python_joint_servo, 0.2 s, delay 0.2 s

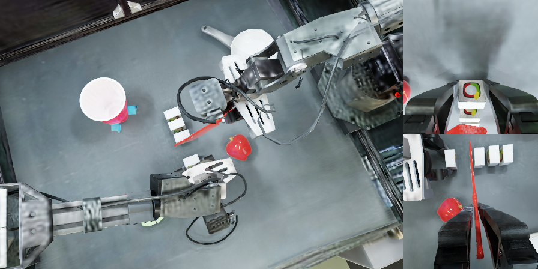R joints -6 -11 33 2 43 -6, 28 -106 146, 1 40 -92, 100 -2 1, 4. L joints -12 38 -10 22 68 66, -24 -15 13, 35 2 -94, -3 100 1, 35. Camera -117 0 724, 22 -8 -97, -37 -93 0
right.servo_j([-0.104, -0.188, 0.584, 0.043, 0.753, -0.099])
right.gripper.move(0.004)
left.servo_j([-0.214, 0.659, -0.181, 0.377, 1.191, 1.151])
left.gripper.move(0.035)

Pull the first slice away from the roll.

right.servo_j([-0.098, -0.210, 0.578, 0.042, 0.758, -0.091])
right.gripper.move(0.000)
left.servo_j([-0.220, 0.669, -0.187, 0.375, 1.190, 1.147])
left.gripper.move(0.051)
